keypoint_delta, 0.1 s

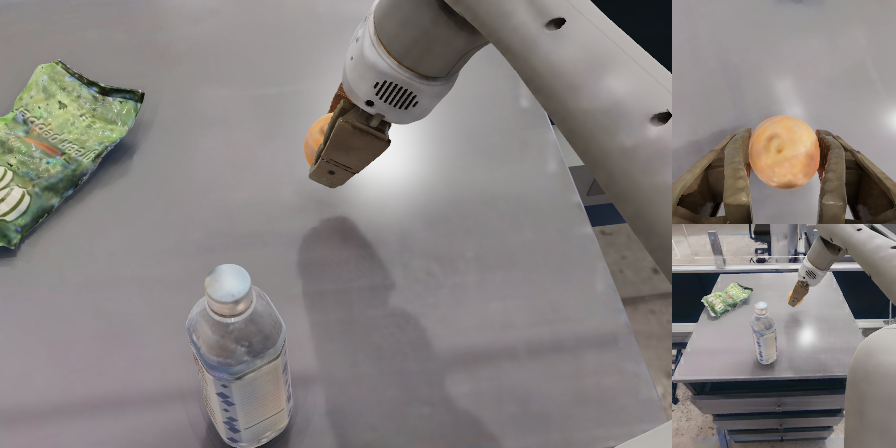R -2 609 526, -42 90 9, 20 0 98, 49. Camera 681, 0 81 59, 100 0 0

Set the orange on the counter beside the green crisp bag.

R461499499507500539490500458
